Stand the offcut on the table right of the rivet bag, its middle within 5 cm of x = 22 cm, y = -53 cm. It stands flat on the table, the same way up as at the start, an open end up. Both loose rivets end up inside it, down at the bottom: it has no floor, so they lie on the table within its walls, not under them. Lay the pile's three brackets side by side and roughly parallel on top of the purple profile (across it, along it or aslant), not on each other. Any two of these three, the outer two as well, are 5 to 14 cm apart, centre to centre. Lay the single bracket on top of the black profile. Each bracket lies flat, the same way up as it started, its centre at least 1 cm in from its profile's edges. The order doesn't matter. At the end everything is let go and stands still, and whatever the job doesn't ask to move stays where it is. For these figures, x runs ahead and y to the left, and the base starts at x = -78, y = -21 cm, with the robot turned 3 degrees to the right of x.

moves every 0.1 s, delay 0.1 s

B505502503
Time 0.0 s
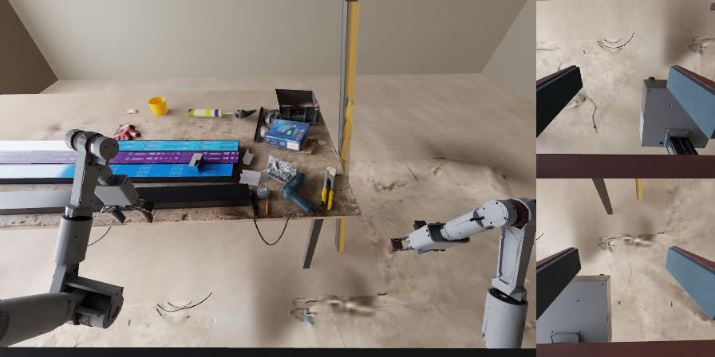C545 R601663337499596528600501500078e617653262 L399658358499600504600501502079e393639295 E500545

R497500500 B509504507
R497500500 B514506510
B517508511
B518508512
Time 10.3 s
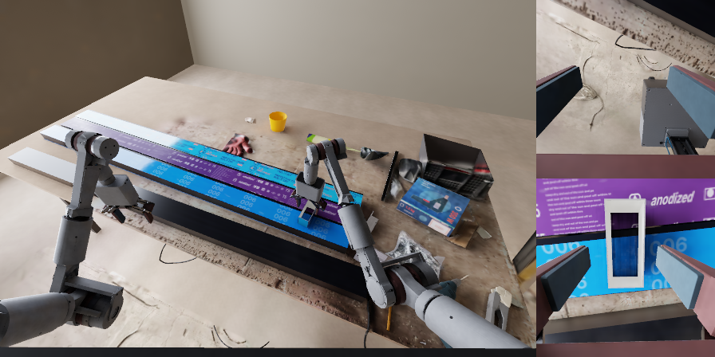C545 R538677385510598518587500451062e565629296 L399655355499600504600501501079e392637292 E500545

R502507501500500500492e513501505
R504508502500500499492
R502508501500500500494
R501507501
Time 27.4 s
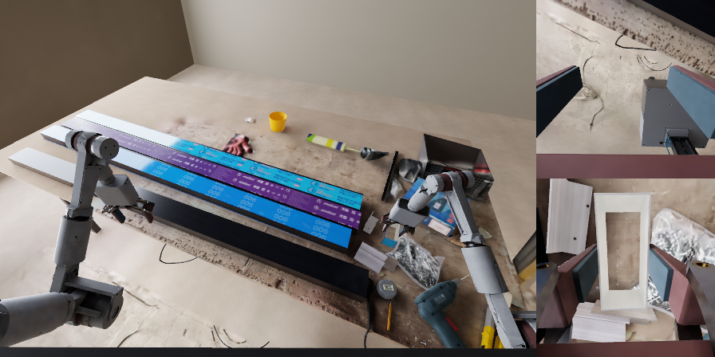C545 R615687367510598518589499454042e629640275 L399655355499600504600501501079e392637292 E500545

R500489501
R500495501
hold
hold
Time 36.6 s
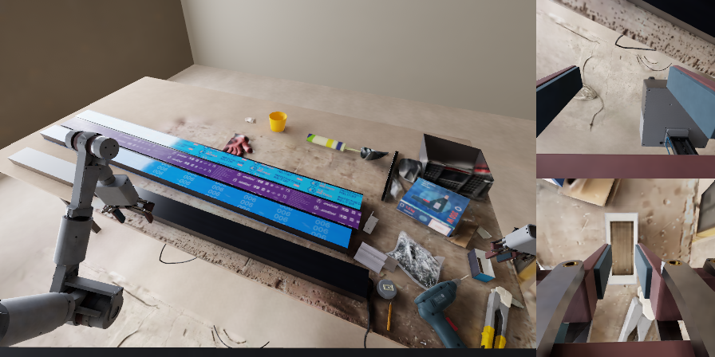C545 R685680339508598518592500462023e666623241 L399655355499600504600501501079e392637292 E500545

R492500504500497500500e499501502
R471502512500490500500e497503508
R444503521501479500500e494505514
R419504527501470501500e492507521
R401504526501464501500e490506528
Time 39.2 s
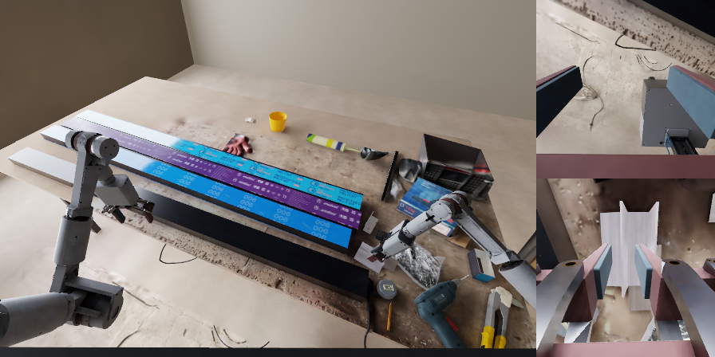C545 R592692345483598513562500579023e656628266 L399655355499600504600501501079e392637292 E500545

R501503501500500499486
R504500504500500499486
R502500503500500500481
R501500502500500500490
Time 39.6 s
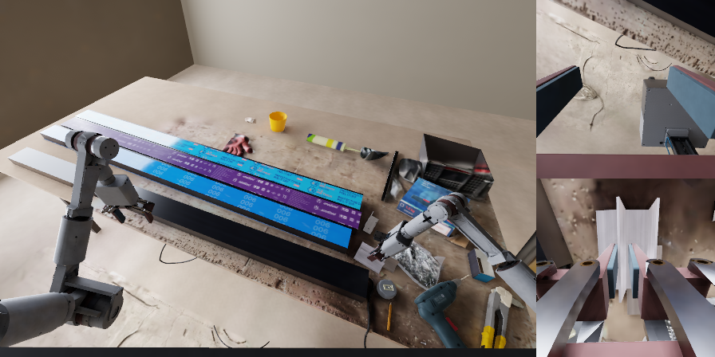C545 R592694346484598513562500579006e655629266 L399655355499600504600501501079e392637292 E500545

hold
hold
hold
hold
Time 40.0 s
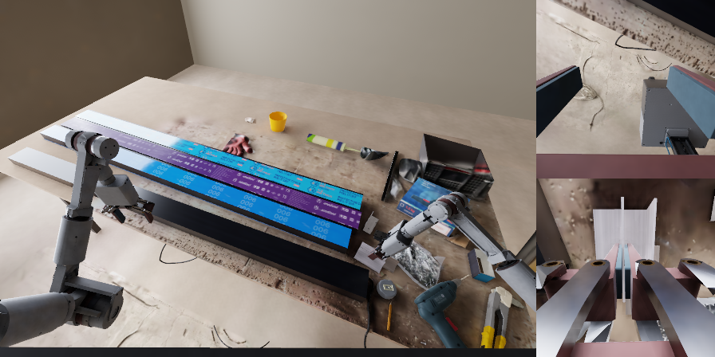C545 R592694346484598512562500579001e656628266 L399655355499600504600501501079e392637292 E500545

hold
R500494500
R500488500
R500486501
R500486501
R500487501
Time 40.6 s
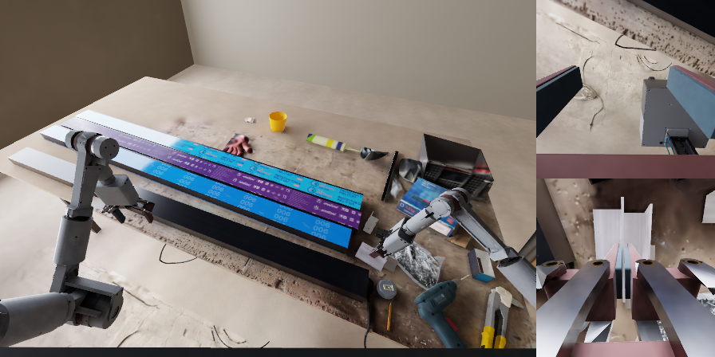C545 R592690346485598512562500579002e656628268 L399655355499600504600501501079e392637292 E500545

R500487500
R500486500
R500486501
R500486501
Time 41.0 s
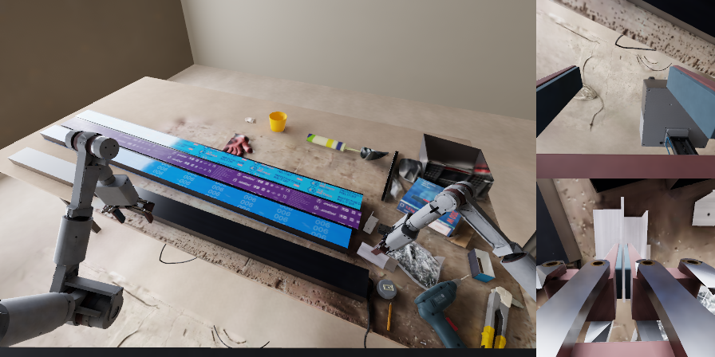C545 R592685346485598512562500579002e656627269 L399655355499600504600501501079e392637292 E500545

R500487501
R500493501
hold
hold
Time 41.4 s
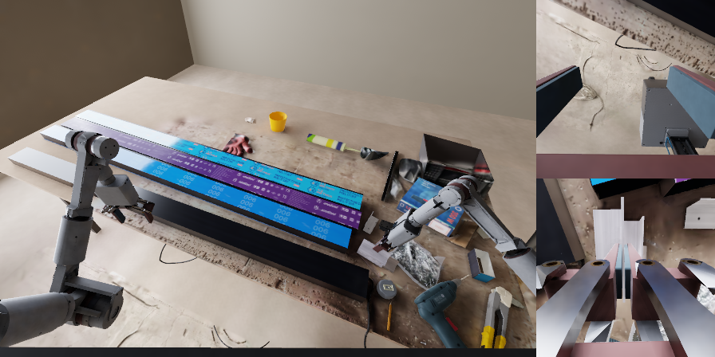C545 R592680347484598512562500579002e656626271 L399655355499600504600501501079e392637292 E500545

hold
R499500508501502500498e497502503
R494499529502508501498e484506514
R486497553504515502498e468511527
R477496570504521503498e452513538
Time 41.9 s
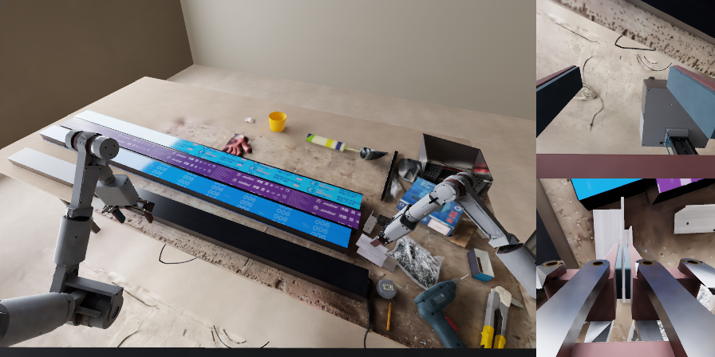C545 R592680351485598514566499575002e654626273 L399655355499600504600501501079e392637292 E500545

R469496576503525504498e438511545
R461497573502526504498e428507547
R453499563499525503498e423500545
R447502549497523502498e421494541
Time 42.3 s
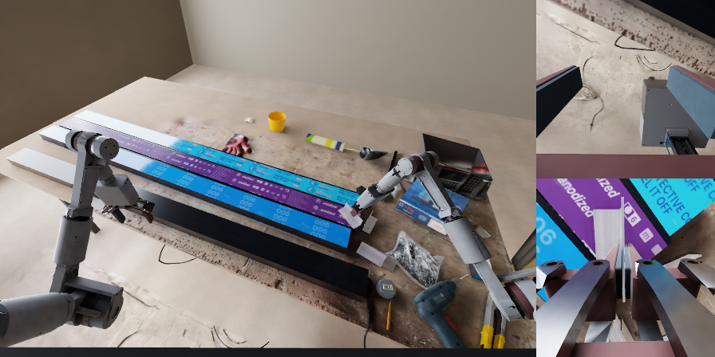C545 R580680386490596524591499542002e626631292 L399655355499600504600501501079e392637292 E500545

R444503535497519501498e425490532
R447504521496514500498e435488524
R456502511496509499498e450487517
R472500505498505500498e470491509
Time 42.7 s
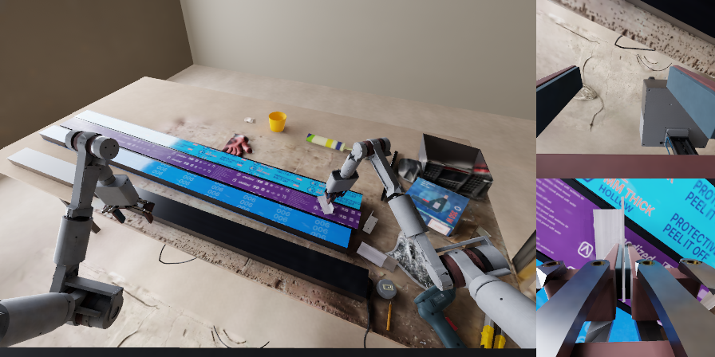C545 R560681399496598521599500516002e599627305 L398655355499600504600501501079e392637292 E500545

R488500501e488497503
R497501500
hold
hold
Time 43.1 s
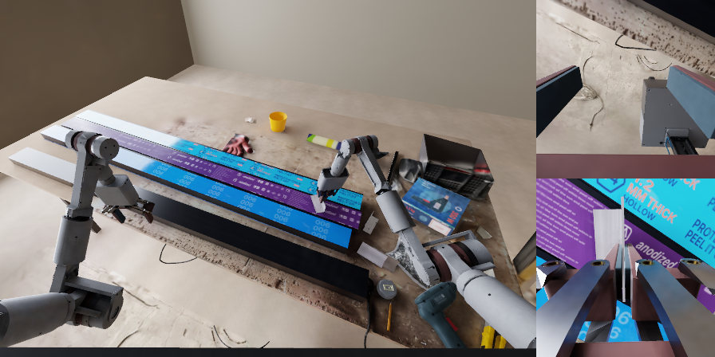C545 R555681400497598521599501513002e593626307 L399655355499600504600501501079e392637292 E500545

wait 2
R500504500
R500508500499500499498
R501507499
R500505499
R500504500
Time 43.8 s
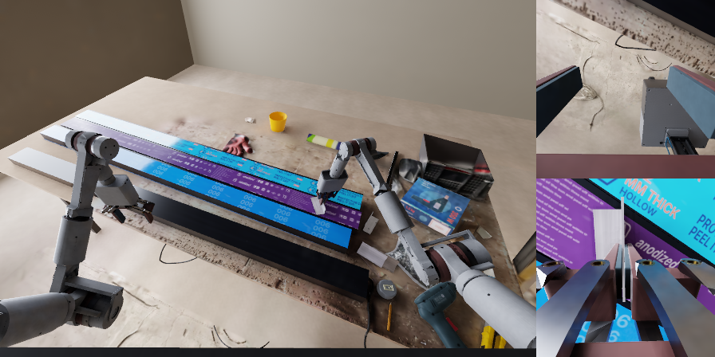C545 R555684400498598519599500513002e592626307 L399655355499600504600501501079e392637292 E500545

R500503500500500500514
R500501500500500500512
R500500500500500500510
hold
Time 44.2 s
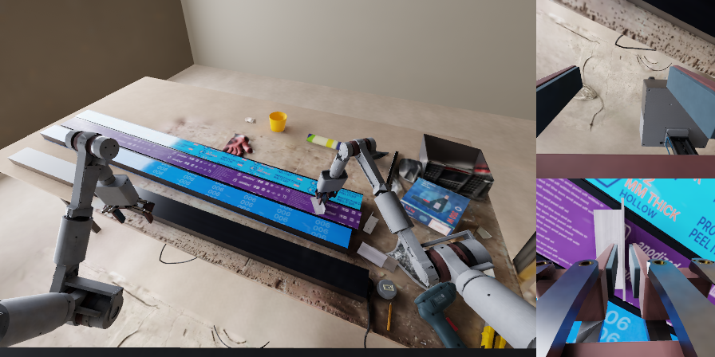C545 R555684400497598520599500513012e592626307 L399655355499600504600501501079e392637292 E500545

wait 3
R500494500500500500511
R500488500500500500511
R499486500500499500508
R500487501
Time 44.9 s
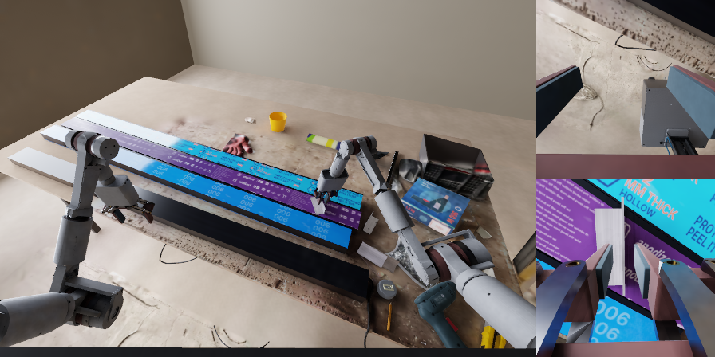C545 R555682400498598519599500513022e592625307 L399655355499600504600501501079e392637292 E500545

R500488501e495499500
R500489500e494500500
R498493500
R499498500
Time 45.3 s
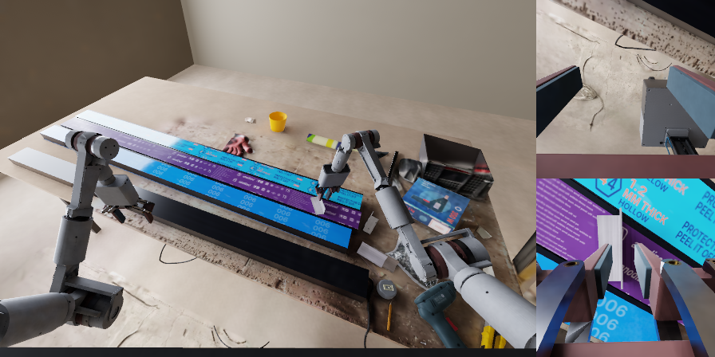C545 R556677400498598520599499513022e591624308 L399655355499600504600501501079e392637292 E500545

hold
hold
R503499501e504501499
R511497503502497500500e515503498
R522495503505493500500e529505495
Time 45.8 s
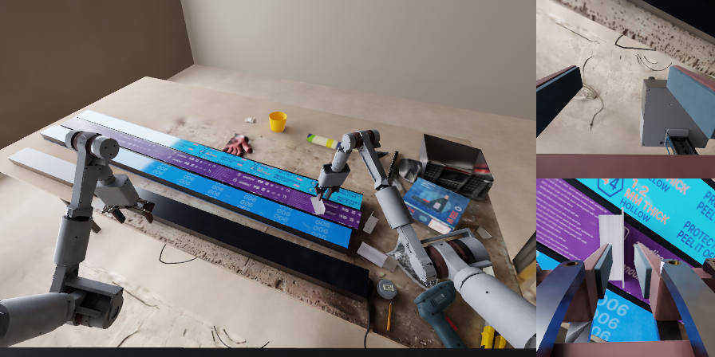C545 R556677400497598520599500515022e593624308 L399655355499600504600501501079e392637292 E500545

R532495501506490499500e543506492
R538496496505488498500e553504490
R541498489505485498500e561502486
R542501478504482497500e566501479
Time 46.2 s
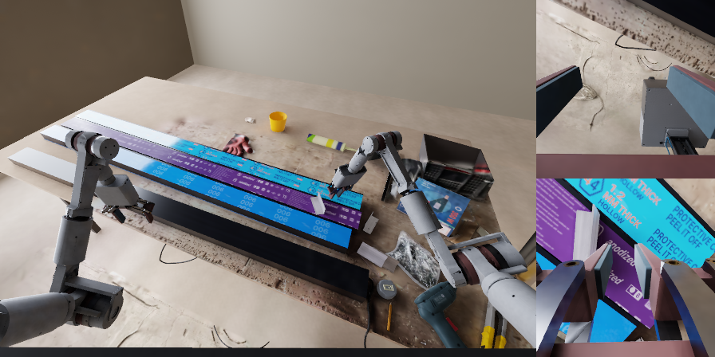C545 R568674399494596527595497531022e610626304 L399655355499600504600501501079e392637292 E500545

R540506466502480497500e568498475
R536510456500479497500e567494471
R534514447497480497500e563490468
R530516441495481497500e556488468
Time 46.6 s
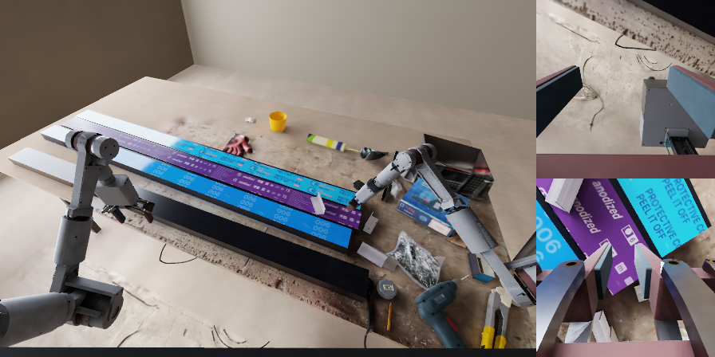C545 R582676384488596526581494559022e637624293 L399655355499600504600501501079e392637292 E500545

R526516440494483498500e549487468
R521514445494486499500e540488471
R516510457495490500500e529490477
R509506474497494500500e517493486
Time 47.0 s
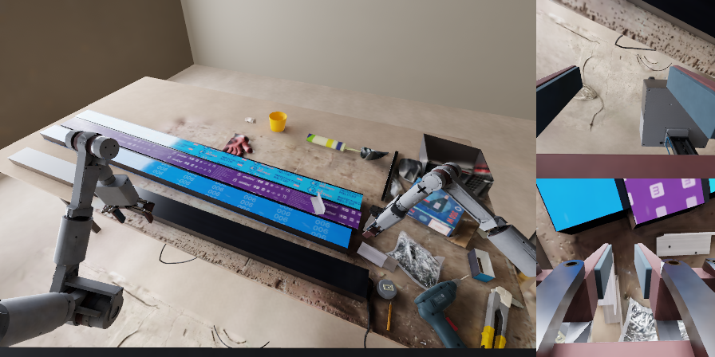C545 R590681363485598516566498575022e655620282 L399655355499600504600501501079e392637292 E500545

R504503490e507497495
R502501498
hold
hold
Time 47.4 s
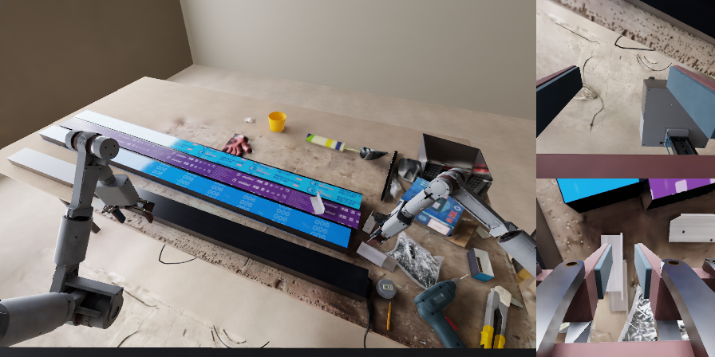C545 R592683356484598512562500579022e659618279 L399655355499600504600501501079e392637292 E500545

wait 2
R498506500
R497511501
R496514500
R496514500500501500500
R497510500
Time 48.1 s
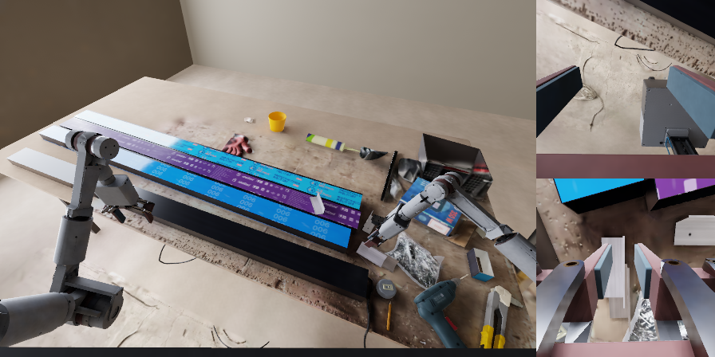C545 R590687356484598513562500579022e658619279 L399655355499600504600501501079e392637292 E500545

R498510500
R498513501
R497514501
R497514501
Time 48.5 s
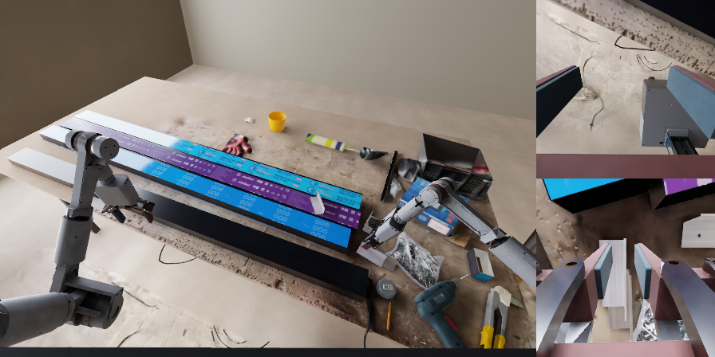C545 R590692357484598513562500578022e657621278 L399655355499600504600501501079e392637292 E500545

R498508500
R500503500500500500477
R500501500500500500477
R500500500500500500487
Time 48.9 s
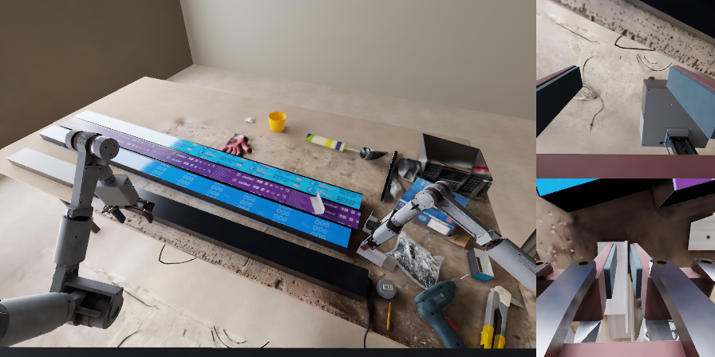C545 R589695357484598513562500578013e656622278 L399655355499600504600501501079e392637292 E500545

hold
hold
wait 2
R500494500
R500488500
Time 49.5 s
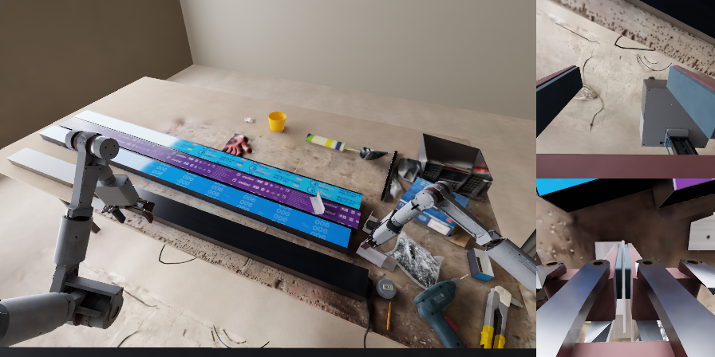C545 R589695357484598513562500578002e656622278 L399655355499600504600501501079e392637292 E500545

R500486500
R500486501
R500486501
R500490500
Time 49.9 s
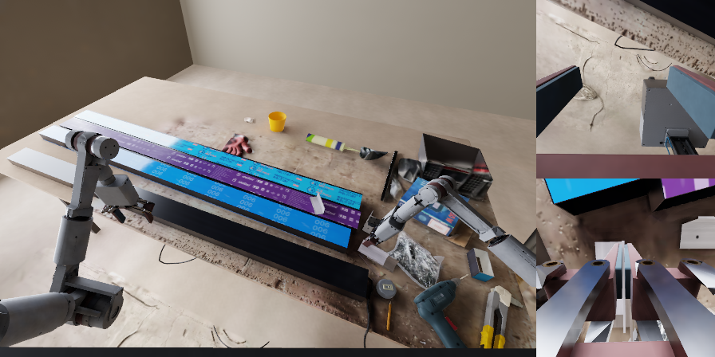C545 R589690357484598513562500578002e657621279 L399655355499600504600501501079e392637292 E500545

R500490500
R500487500
R500485501
R500486501
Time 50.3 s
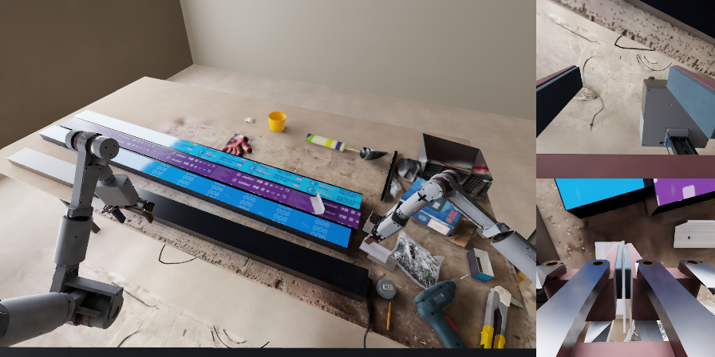C545 R589685357484598513562500578002e657619280 L399655355499600504600501501079e392637292 E500545

R500486501
R500490501
R500496501
hold
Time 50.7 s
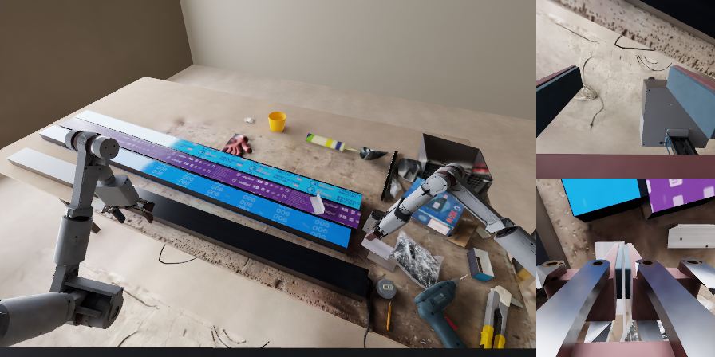C545 R589680357484598513562500578002e658618281 L399655355499600504600501501079e392637292 E500545

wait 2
R498500508500503500498e495501505
R494500528501510500498e483504516
R486499551502518501498e468507529
R478498565502525502499e454507538
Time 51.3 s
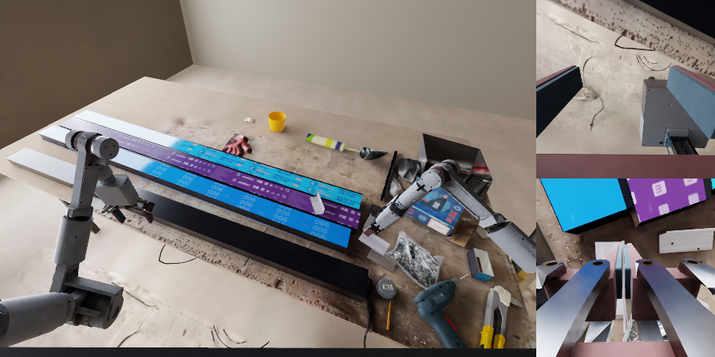C545 R588680365486598515570499571002e652619286 L399655355499600504600501501079e392637292 E500545

R472498569501529502498e443505543
R467500563500529502498e437501543
R463502552499527501499e436497538
R464503539498523500498e441495531
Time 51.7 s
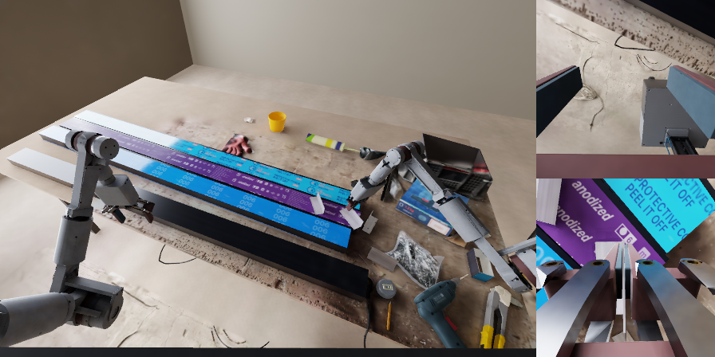C545 R578680392492597521594500534002e631620302 L399655355499600504600501501079e392637292 E500545

R469502525498517500498e452494523
R480502513499510500498e471496512
R491501505499503500498e488498505
R497500501
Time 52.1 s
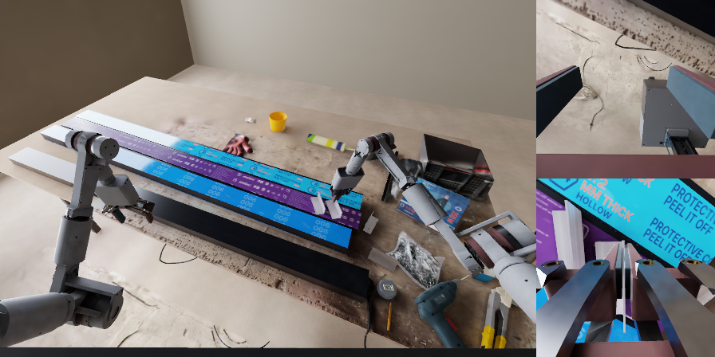C545 R568682401497598520599500513002e614619311 L399655355499600504600501501079e392637292 E500545

hold
hold
hold
R501504500
R502509501
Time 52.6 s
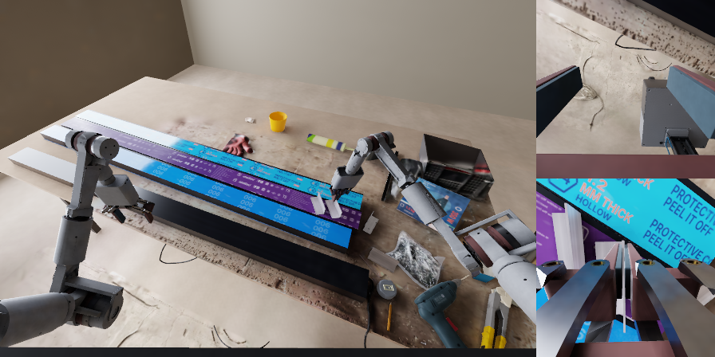C545 R568682402497598520599500513002e613618311 L399655355499600504600501501079e392637292 E500545

R501507501
R500505500
R500504500e494508495
R500503500501500500514e495507495
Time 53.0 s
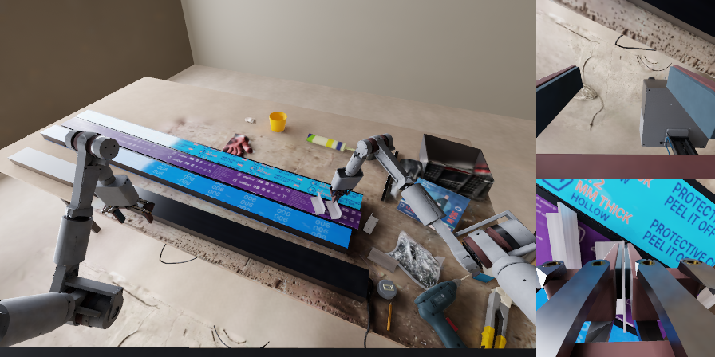C545 R569684403497598520599500513002e613619311 L399655355499600504600501501079e392637292 E500545

R498502499500500501512
R501500499500500500510
hold
hold
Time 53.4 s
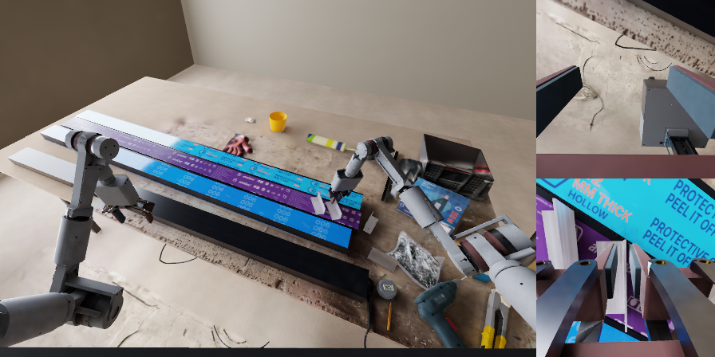C545 R569685402497598521599500513012e611621310 L399655355499600504600501501079e392637292 E500545

hold
hold
R500494500500500500511
R500488500500500500511
R500486500500500500508
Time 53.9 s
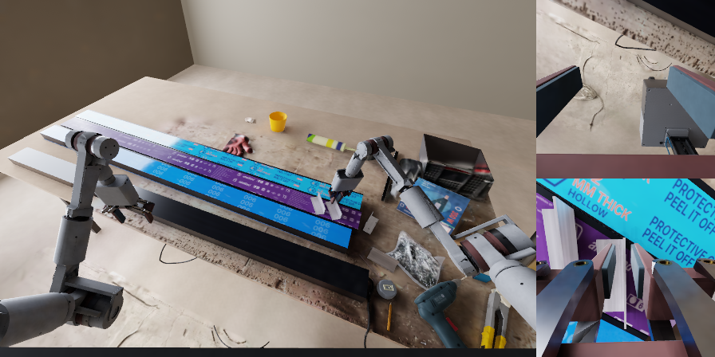C545 R569684402498598520599500513018e612620310 L399655355499600504600501501079e392637292 E500545

R500487501
R500487501e494501500
R500487500e492502500
R497492500
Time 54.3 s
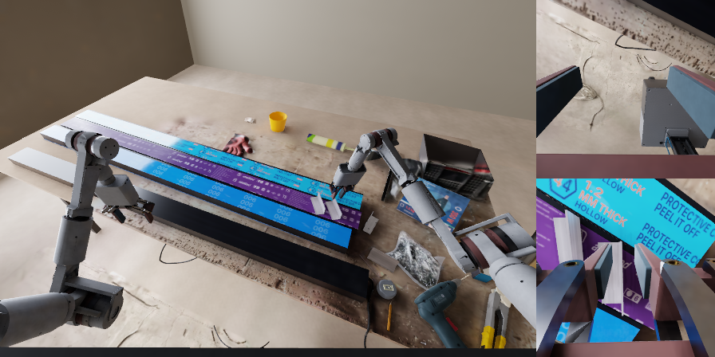C545 R569678402498598521599500513022e611619311 L399655355499600504600501501079e392637292 E500545

R499498500
hold
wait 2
R504499500501498500500e506501498
R515499497502494500500e521502493
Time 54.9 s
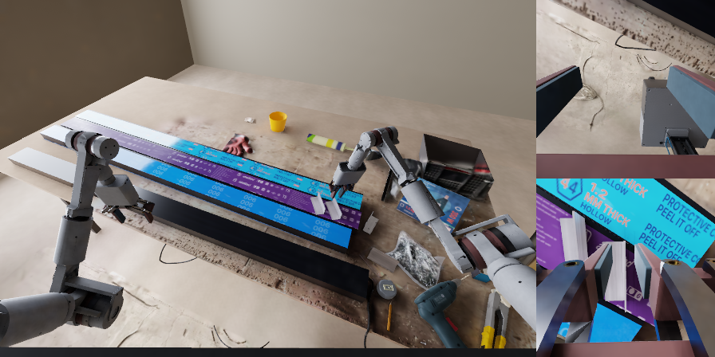C545 R569676402497598521599500514022e612620310 L399655355499600504600501501079e392637292 E500545

R530499492504489499500e540503486
R542501483505483498500e556503477
R548504470504479497500e567500468
R548508454502477497500e573495460
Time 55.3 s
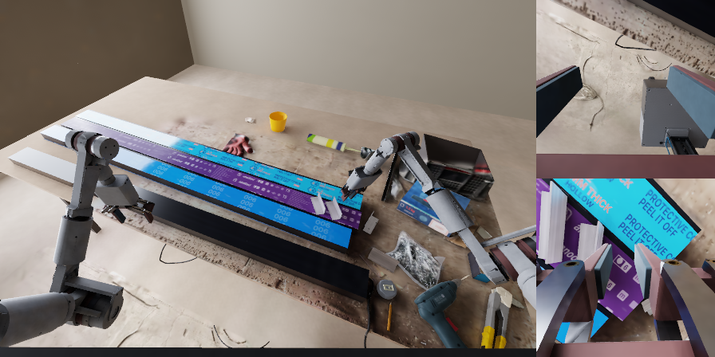C545 R581676397493596526594498534022e629620303 L399655355499600504600501501079e392637292 E500545

R545511439500475497500e573491453
R541514428498474497500e568486449
R534515423496476498500e560483450
R527514426494480499500e548482454
